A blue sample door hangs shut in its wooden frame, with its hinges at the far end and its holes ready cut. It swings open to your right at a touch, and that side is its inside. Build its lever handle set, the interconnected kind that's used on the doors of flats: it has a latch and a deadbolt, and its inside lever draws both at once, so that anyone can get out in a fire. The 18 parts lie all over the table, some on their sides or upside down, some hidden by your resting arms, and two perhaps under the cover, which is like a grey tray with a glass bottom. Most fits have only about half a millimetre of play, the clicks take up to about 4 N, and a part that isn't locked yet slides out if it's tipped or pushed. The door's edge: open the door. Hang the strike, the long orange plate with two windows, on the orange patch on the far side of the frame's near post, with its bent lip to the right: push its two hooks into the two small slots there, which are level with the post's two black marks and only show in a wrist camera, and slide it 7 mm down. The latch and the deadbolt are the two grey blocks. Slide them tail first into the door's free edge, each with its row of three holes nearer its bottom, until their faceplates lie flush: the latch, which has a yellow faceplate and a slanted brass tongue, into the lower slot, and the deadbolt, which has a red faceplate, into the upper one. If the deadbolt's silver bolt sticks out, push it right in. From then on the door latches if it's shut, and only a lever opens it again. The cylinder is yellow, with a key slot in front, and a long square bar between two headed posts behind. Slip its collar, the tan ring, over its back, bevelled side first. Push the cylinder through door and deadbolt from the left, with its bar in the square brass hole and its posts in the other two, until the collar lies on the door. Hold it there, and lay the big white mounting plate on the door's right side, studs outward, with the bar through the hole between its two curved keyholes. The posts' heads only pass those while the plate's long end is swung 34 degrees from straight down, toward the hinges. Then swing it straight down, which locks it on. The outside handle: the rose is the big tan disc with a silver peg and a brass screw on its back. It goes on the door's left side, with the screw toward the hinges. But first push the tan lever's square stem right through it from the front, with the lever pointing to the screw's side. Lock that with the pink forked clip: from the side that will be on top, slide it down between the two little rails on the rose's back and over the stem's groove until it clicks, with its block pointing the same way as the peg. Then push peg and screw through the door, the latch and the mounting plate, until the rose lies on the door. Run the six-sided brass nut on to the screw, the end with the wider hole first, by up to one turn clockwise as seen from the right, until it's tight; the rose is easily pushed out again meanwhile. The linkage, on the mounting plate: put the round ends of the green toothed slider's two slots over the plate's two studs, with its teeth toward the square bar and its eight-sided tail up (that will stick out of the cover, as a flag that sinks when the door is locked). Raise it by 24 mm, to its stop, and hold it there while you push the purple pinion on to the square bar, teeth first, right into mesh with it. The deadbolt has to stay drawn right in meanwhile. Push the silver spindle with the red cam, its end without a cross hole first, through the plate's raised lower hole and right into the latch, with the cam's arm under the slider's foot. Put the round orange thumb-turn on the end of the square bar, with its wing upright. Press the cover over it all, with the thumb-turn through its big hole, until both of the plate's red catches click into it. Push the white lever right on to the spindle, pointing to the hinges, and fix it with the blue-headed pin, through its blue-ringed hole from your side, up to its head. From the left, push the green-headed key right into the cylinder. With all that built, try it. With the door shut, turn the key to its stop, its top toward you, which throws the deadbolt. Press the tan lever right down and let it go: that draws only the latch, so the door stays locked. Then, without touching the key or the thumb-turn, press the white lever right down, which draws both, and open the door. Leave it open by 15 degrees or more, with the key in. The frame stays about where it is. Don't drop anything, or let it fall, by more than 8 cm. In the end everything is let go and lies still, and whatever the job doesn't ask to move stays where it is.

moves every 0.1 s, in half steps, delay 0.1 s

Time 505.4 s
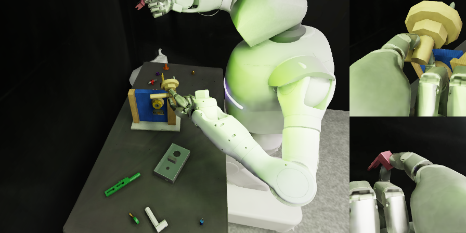C546 R463573500446476419570435472007e586588549 L493635416449467580502592540018e578631314

R498480499
R500472500
R500472500
R500472500
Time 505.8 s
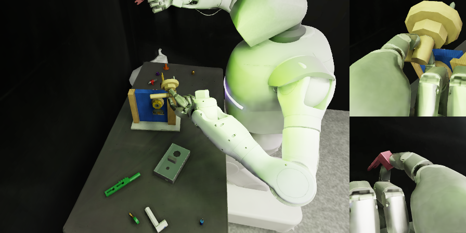C546 R463567500446477419570435472007e585589549 L493635416449467580502592540018e578631314

R500476500
R500476500
R500474500
R500472500
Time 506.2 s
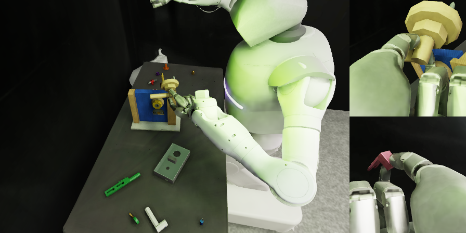C546 R463562500446477419570435472007e584587549 L493635416449467580502592540018e578631314

R500472500
R498470499
R498480499
R501480498
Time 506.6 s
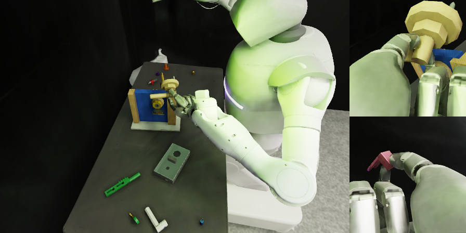C546 R463557501446477419570435472007e583586548 L493635416449467580502592540018e578631314

R500476500
R500472500
R500484500
R501496498
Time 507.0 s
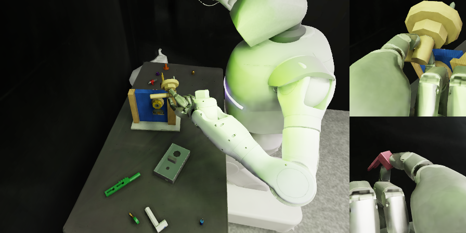C546 R463551500446477419570435472007e582585548 L493635416449467580502592540018e578631314

hold
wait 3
R500512500
R500524500
R499530502
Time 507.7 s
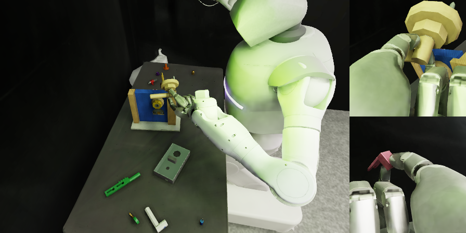C546 R463553500446477419570435472007e582585548 L493635416449467580502592540018e578631314

R499520502
R499520502
R500524500
R500528500
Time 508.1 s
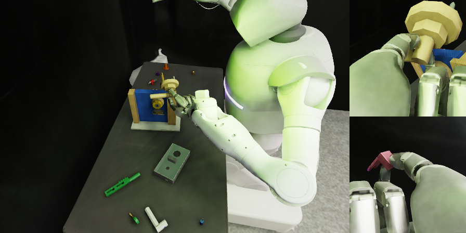C546 R463558500446477419570435472007e583586548 L493635416449467580502592540018e578631314

R500528500
R500530500
R500526500
R499526502
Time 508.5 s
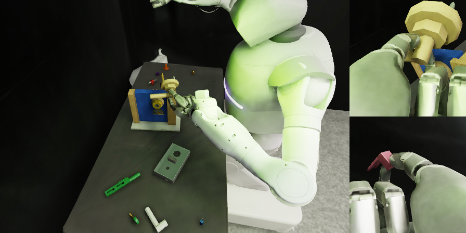C546 R463563500446477419570435472007e584588549 L493635416449467580502592540018e578631314

R499528502
R500530500
R500528500
R500528500
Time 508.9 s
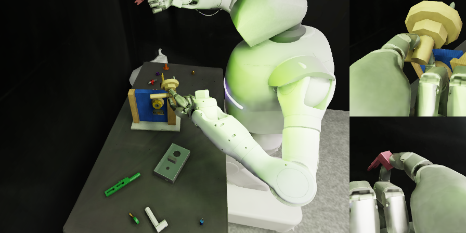C546 R462569500446476419570435472007e585589549 L493635416449467580502592540018e578631314

R502530501
R502530501
R500528500
R500528500
